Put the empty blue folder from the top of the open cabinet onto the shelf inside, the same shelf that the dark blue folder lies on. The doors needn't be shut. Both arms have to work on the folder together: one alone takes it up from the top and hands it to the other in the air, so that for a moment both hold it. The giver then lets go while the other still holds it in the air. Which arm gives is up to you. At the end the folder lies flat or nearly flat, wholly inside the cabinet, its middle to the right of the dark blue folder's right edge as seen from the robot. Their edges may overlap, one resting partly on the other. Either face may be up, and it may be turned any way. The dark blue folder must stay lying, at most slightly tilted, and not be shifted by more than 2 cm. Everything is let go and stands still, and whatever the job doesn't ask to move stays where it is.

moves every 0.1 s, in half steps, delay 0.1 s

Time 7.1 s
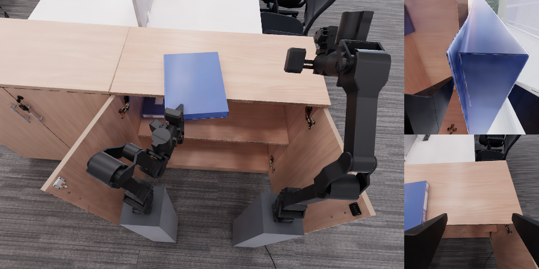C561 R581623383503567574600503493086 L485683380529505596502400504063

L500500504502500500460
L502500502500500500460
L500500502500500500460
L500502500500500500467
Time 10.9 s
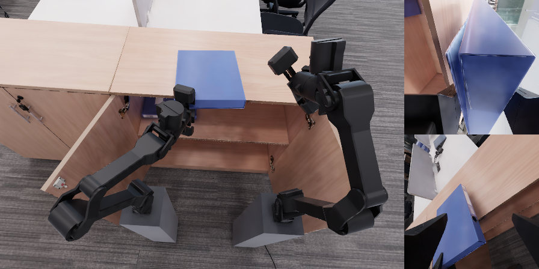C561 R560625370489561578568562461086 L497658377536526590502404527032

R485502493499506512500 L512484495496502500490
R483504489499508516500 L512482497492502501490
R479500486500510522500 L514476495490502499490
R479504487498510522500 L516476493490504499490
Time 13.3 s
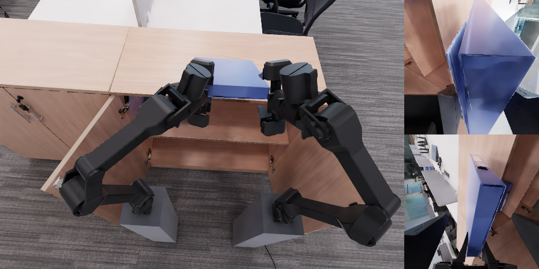C561 R542627358476556579509583444086 L510638371540550576505415553032

R496500496 L502498500
R494500496498502504500 L502496500
R496500498498502506500 L504496498496502500490
R494502498498502506500 L506494498
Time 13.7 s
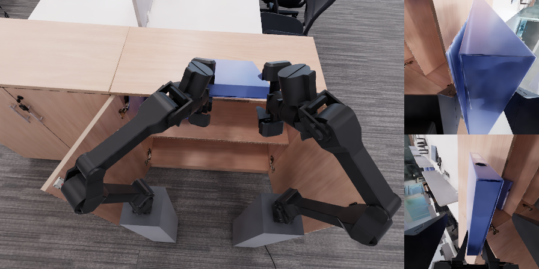C561 R541627358475556579505582444086 L510637371540552576506416554032

R492502497498502506500 L502492500
R492500495498502506500 L506494498498500500490
R496500496498502506500 L504492500
R492500497500502506500 L504494500496500500490
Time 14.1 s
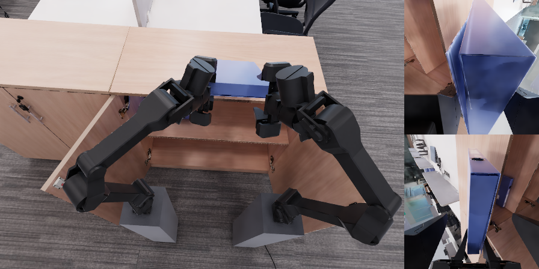C561 R540627357474555579501582443086 L511636370541553574506417556032

R494502498500502504500 L504496500
R496502498
hold
hold
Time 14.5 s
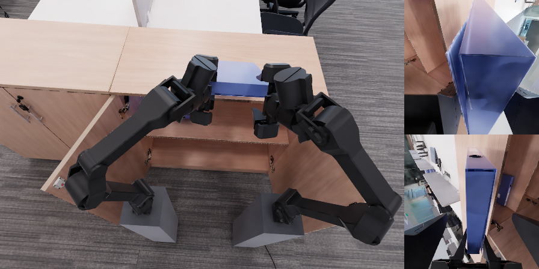C561 R539627356474555579498582443086 L512635370541554574506418557032

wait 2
R498502502
R498504506
R495510514
R493514521
R493512515
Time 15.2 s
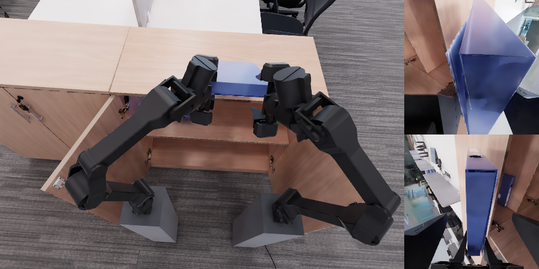C561 R539628358474555580498582443086 L512635370541554574506418557032

R497508512500500502500
R497510516
R497510518
R495510514
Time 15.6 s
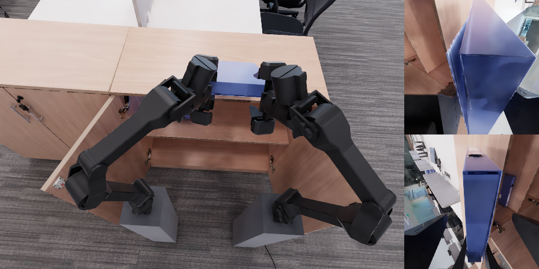C561 R538631361473555579497582443086 L512635370541554574506418557032

R493512513
R495510512
R495510512
R497508512500500500486
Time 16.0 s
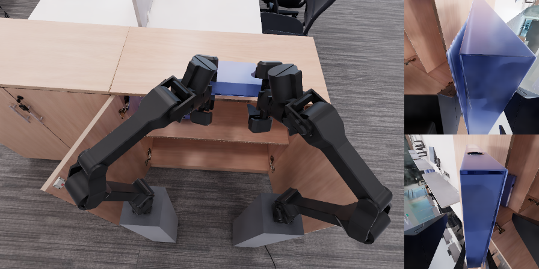C561 R537633364473555579497582443086 L512635370541554574506418557032

R497506510500500500486
R497506508
R496506506500500500505
R496504506
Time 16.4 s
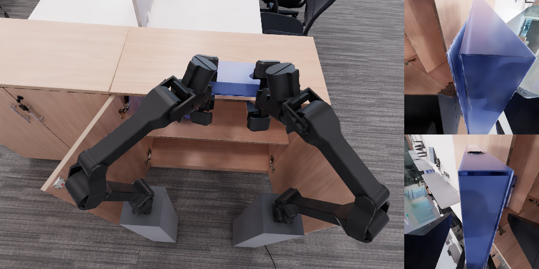C561 R537634366474555579497582443072 L512635370541554574506418557032

R496504506
R496502504
R496506506498500500489
R496504506500500500489
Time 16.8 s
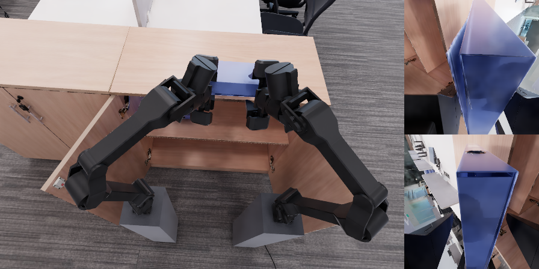C561 R536635367474555579497582443067 L512635370541554574506418557032

R497506508
R496504506
R496504506
R496506506
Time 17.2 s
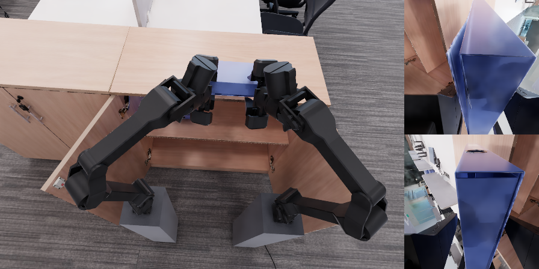C561 R536635368474555579497582443059 L512635370541554574506418557032

R498504506
R498504506
R498504504500500500460
R498502502498498500460
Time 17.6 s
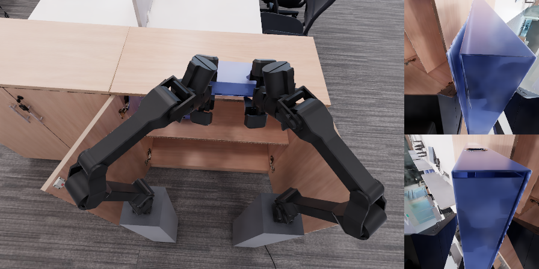C561 R535636369473555579497582443052 L512635370541554574506418557032

R500500500500498500460
R498498498500500500467
R498500498500500500467
R498502498500500500467
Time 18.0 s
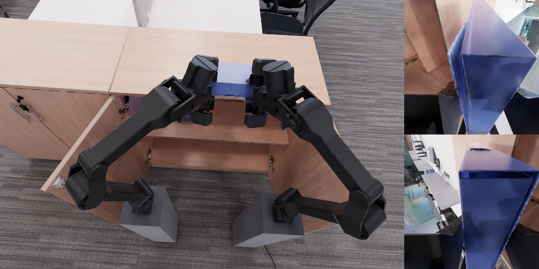C561 R536636370474554580497582443034 L512636370541555573506418557032

R500504498
hold
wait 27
L498500500500500500529
L500498500500500500529
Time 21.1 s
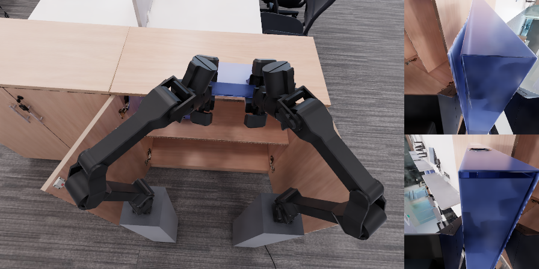C561 R536636370474554580496582443033 L512636370541555573507418557033

L500500500500500500527
R500496502 L502506500498500500506
R500494502 L502506498
R500496502 L502506498
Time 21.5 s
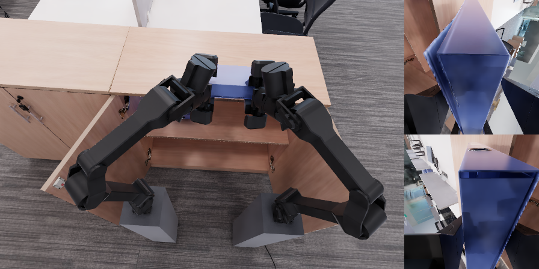C561 R535637369473556579498581442033 L512634370541553574505417556060

R498496500 L502508498
R500496502 L502506498
R500496500 L490504495498500502520
R500496500 L479502491498498504520
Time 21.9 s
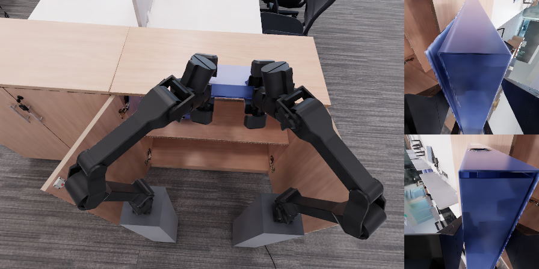C561 R535637369473556579498581442033 L511634370541553574505417556065

R502498500 L475500488498498504509
R502496502 L483504491
L482502495500498502500
R500496500 L477502494500498502500
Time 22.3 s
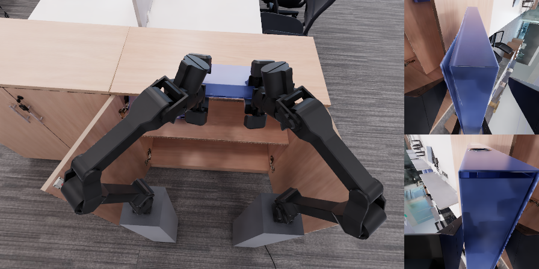C561 R535637369473556579498581442033 L507633369539553575504417556078

L473502492498496504500
R502496502 L471500492498496504500
R500494502 L473500492498496504500
R500496500 L471500494
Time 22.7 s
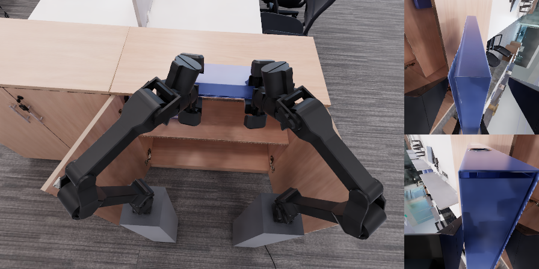C561 R535637369473556579497581442033 L501631368536553577503417556078

R500494500 L482504495
R502494494500500500490 L482502497498498504500
R501490490498500500490 L478502496498496504500
R501488488 L472502496498496504500
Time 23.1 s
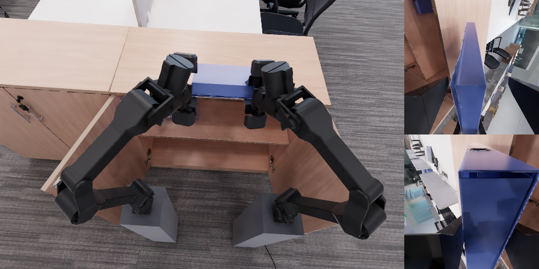C561 R535637369473556578498581441033 L497630367534553577503417556078

R501490488498500500490 L472500496498496504500
R501490486498500502490 L472500496498496504500
R501486486498500502490 L474502496498496504500
R501490492 L482504497
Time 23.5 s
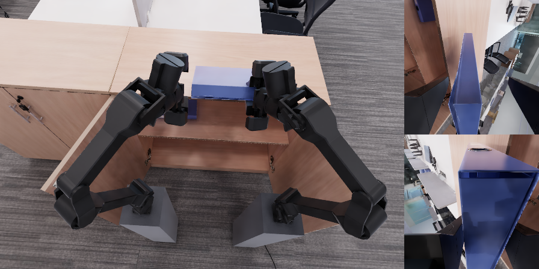C561 R535635366473558577498580440033 L491629367530554579502417556078

R501490486496500500490 L482504499498498504500
R501488480494500500490 L478504500498498504500
R502484474 L472502500498496504500
R502486474496500500490 L472502500498494504500
